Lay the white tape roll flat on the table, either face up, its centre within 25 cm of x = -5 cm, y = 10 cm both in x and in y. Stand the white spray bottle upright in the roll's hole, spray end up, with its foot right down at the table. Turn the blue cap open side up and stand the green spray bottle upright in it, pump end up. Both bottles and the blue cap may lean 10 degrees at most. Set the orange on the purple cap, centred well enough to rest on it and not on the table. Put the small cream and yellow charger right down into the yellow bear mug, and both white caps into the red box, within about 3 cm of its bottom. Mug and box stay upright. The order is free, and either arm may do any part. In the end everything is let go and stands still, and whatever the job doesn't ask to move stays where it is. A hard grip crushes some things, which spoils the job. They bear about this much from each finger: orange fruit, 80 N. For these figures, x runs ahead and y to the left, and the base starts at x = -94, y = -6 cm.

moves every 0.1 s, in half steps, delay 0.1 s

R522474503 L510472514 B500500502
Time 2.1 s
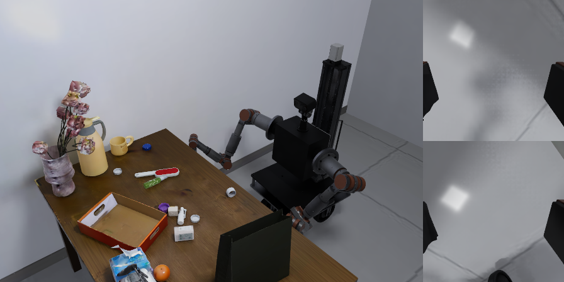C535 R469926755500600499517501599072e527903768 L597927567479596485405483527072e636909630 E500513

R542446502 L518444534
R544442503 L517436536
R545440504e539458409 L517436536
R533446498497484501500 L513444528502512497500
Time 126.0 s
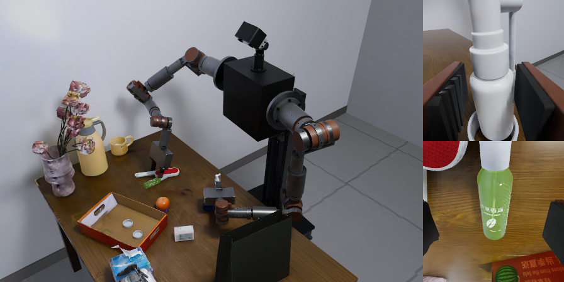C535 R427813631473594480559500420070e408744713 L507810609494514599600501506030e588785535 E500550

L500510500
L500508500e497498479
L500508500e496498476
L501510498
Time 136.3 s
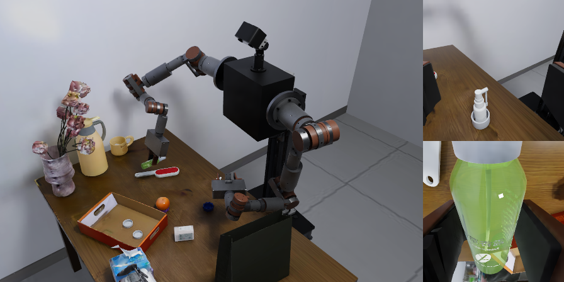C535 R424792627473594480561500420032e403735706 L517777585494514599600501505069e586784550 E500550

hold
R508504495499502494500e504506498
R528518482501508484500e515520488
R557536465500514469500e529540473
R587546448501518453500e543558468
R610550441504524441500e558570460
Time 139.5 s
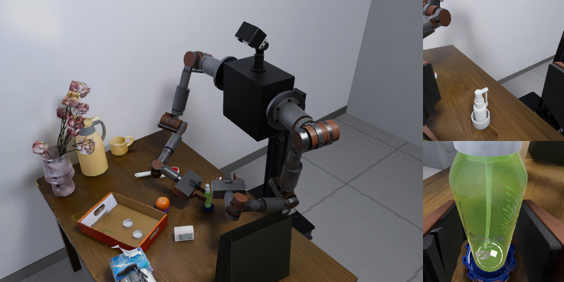C535 R496810582584534458455501411032e458774685 L517777585495514599600501505069e585784550 E500550

R500506500
R500506500
R500504500
R500504500
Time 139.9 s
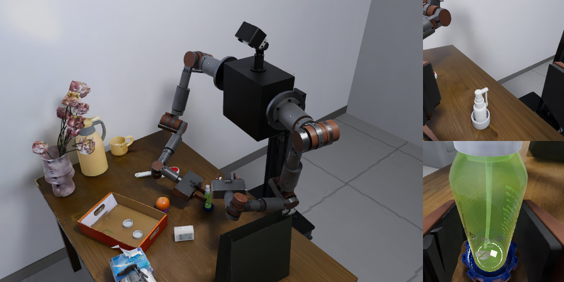C535 R496811582584534458455501411032e458774685 L517777585495514599600501505069e585784550 E500550

R500504500
R500504500
R498504499
R500504500
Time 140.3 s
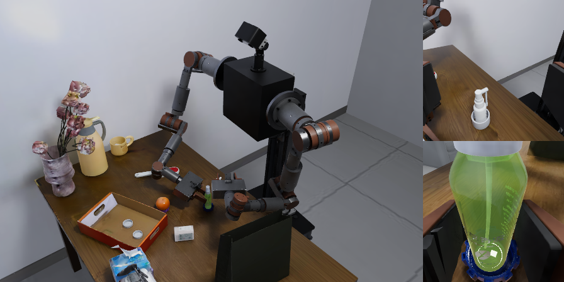C535 R496812582584534458455501411032e458774685 L517777585495514599600501505069e585784550 E500550

R500502500
R500504500
R500504500
R500504500
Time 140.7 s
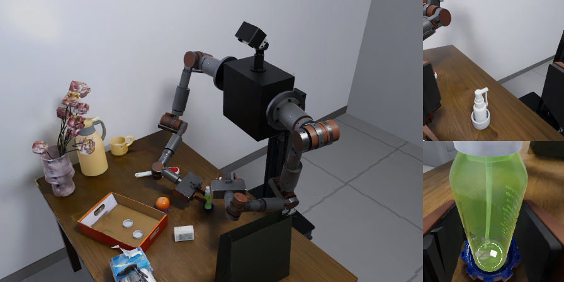C535 R496813582584534458455501411032e458774685 L517777585495514599600501505069e585784550 E500550

hold
hold
hold
hold
R500498500500500500536
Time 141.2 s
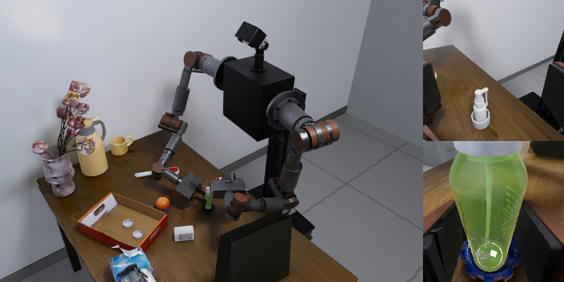C535 R496814582584534458455501411032e458774685 L517777585495514599600501505069e585784550 E500550

R500498500500500500536
R500500500500500500518
hold
hold
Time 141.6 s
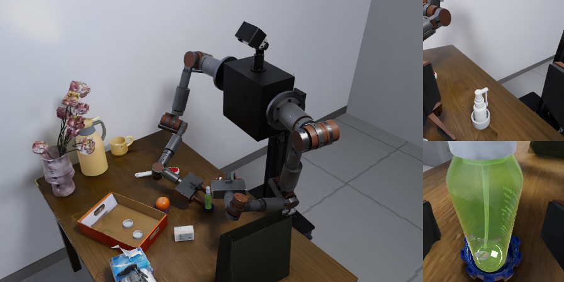C535 R496814582584534458455501411067e458774685 L517777585495514599600501505069e585784550 E500550

hold
R487466506
R474434512
R470428514
R470428514
R471424513
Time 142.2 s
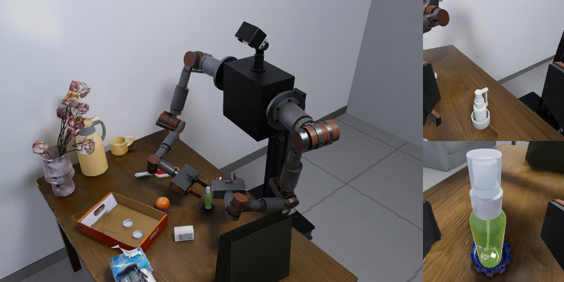C535 R491800584584534458455501411068e454774688 L517777585495514599600501505069e585784550 E500550

R471426513
R483458508
R494492501
hold
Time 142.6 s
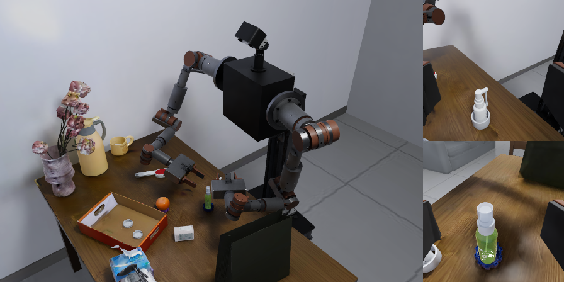C535 R486787586584533457455500411068e449772689 L517777585495514599600501505069e585784550 E500550

hold
hold
hold
hold
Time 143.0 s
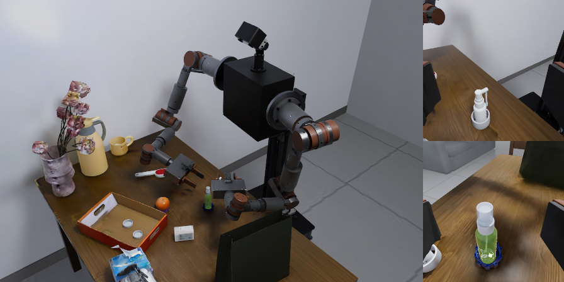C535 R486788586584533457455500411068e449772689 L517777585495514599600501505069e585784550 E500550

hold
hold
hold
hold
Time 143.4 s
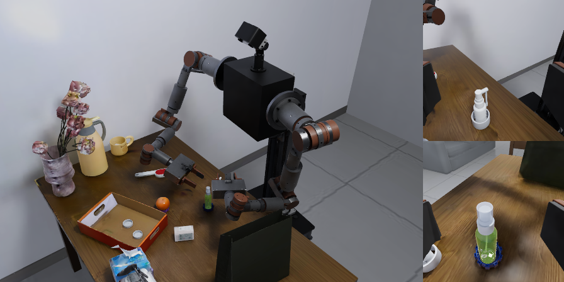C535 R486788586584533457455500411068e449772689 L517777585495514599600501505069e585784550 E500550

hold
hold
hold
hold
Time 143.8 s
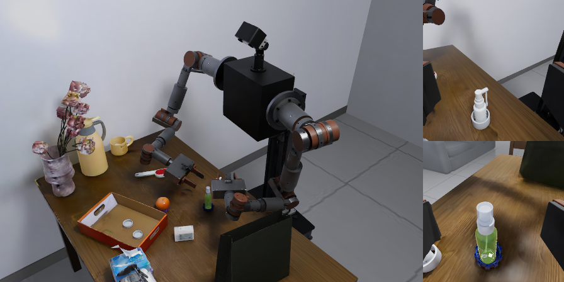C535 R486788586584533457455500411068e449772689 L517777585495514599600501505069e585784550 E500550

done
